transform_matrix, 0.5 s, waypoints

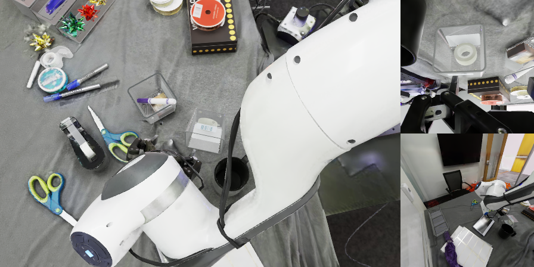R 509 98 139, -38 -56 -74, 83 -55 -1, 88. Camera 491 302 848, -6 -30 -95, -98 21 0
matrix: 0.400 0.834 -0.381 0.509 0.618 -0.552 -0.560 0.098 -0.677 -0.012 -0.736 0.139; gripper: 0.088

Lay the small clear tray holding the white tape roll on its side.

matrix: 0.362 0.847 -0.388 0.506 0.607 -0.531 -0.592 0.094 -0.708 -0.021 -0.706 0.142
